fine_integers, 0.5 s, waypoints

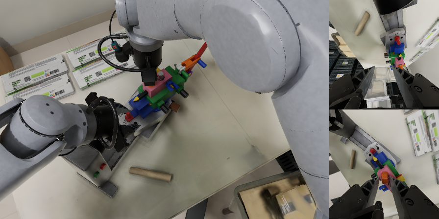R 494 -133 194, -1 -1 -100, 92 -39 0, 23. L 401 -46 219, 12 -67 -74, 99 10 8, 43. Camera 117 23 809, 41 -21 -89, -47 -89 0
49350,-13264,19410,26152,17296,-162,2327,40138,-4575,21883,16899,18177,-5769,4334

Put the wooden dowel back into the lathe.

48541,-14616,23513,23238,21154,1729,2456,32665,-5919,16484,22403,16214,-4340,4418
